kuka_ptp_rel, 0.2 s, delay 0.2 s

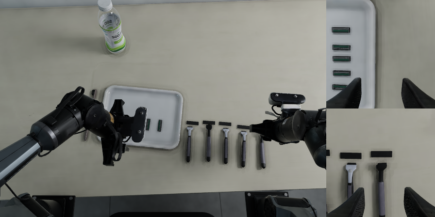R joints -5 72 -32 0 46 2, 206 -322 98, 20 -3 -98, -12 -99 0, 46. L joints -38 86 -54 -17 57 67, 185 87 136, -2 -26 -97, -99 13 -1, 48. Camera -6 -13 863, 36 0 -93, -2 -100 -1

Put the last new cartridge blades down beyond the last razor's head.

END
